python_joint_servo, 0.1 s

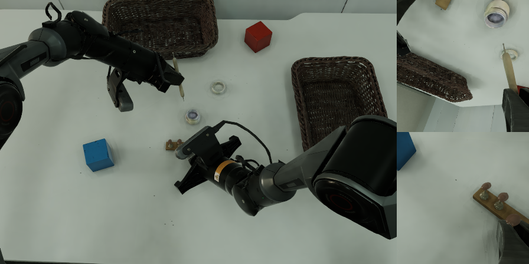R joints 54 127 -48 17 -36 -9, 301 43 38, 57 52 -63, 67 -74 0, 7. L joints -11 124 -86 -55 52 -102, 433 77 138, 11 -69 -72, 83 46 -31, 8. Camera 0 6 751, 45 3 -90, 2 -100 -3
right.servo_j([0.947, 2.219, -0.837, 0.302, -0.636, -0.158])
right.gripper.move(0.007)
left.servo_j([-0.184, 2.170, -1.499, -0.965, 0.912, -1.778])
left.gripper.move(0.008)

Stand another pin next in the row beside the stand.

right.servo_j([1.127, 2.253, -0.835, 0.759, -0.728, -0.268])
right.gripper.move(0.002)
left.gripper.move(0.000)
